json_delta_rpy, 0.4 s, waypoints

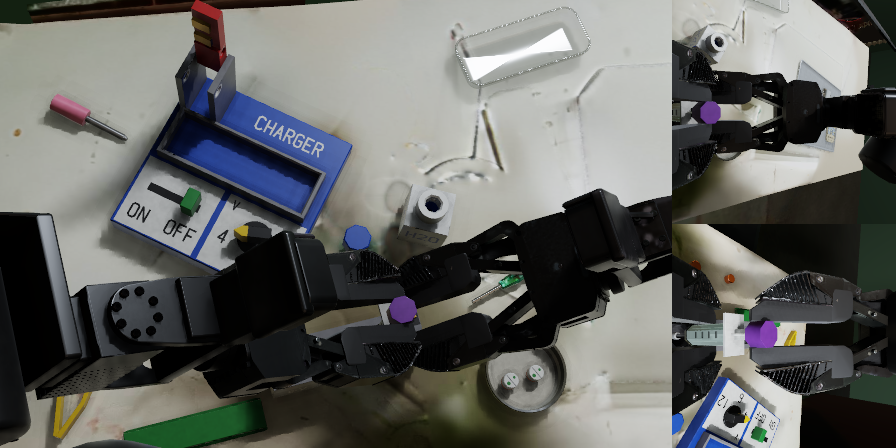R 296 -111 102, -21 85 -48, 97 24 0, 20. L 292 -97 162, 20 -80 -57, -97 -24 0, 20. Camera 139 7 857, 31 -8 -95, -2 -100 8

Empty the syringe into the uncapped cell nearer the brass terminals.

{"right": {"position": {"x": -0.3, "y": 1.1, "z": 0.9}, "rotation": {"roll": 0.2, "pitch": 0.1, "yaw": 0.1}, "grip": 0.08}, "left": {"position": {"x": -0.2, "y": -0.3, "z": -11.3}, "rotation": {"roll": 0.0, "pitch": 0.0, "yaw": 0.2}, "grip": 0.13}}
